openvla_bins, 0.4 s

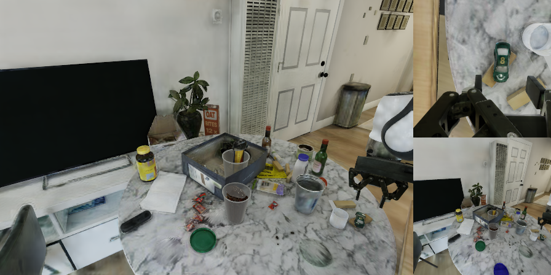R 528 205 645, 5 93 37, -77 -20 61, 57. Camera 592, -3 -89 -45

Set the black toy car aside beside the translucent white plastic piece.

128 129 129 128 128 128 161
